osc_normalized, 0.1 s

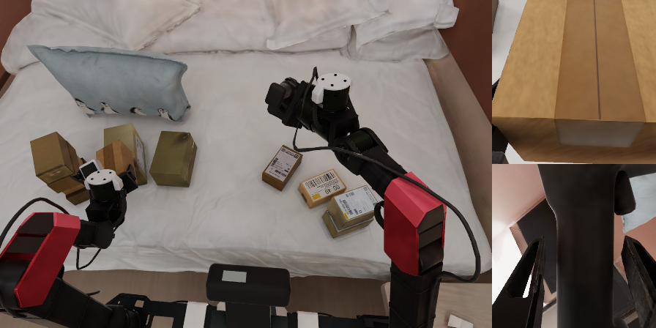R 507 -48 430, 81 51 -27, -50 37 -79, 44. L 360 402 232, 81 38 -44, 51 -84 20, 80. Camera 3 -6 919, 52 6 -85, 8 -100 -2

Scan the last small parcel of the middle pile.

[0.000, 0.000, 0.000, 0.000, 0.000, 0.000, 1.00, -0.042, -0.044, -0.010, -0.073, 0.043, 0.025, 0.21]
